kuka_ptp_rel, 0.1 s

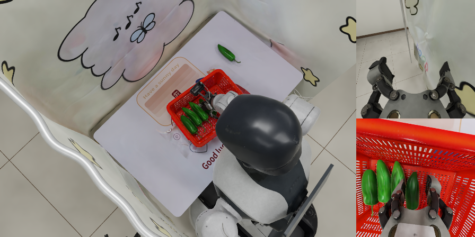R joints -93 -61 68 -120 -74 36 68, 353 -216 45, 50 -3 -86, -6 -100 0, 55. L joints -18 60 24 -124 28 -46 1, 253 440 342, 88 -39 -27, -40 -92 1, 121. Camera 133 265 1608, 16 -20 -97, -78 -62 0

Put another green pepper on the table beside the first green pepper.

R: PTP_REL {A1 -0.31, A2 -0.13, A3 0.20, A4 0.89, A5 0.58, A6 -0.50, A7 -1.27}
R: GRIP(54.2)
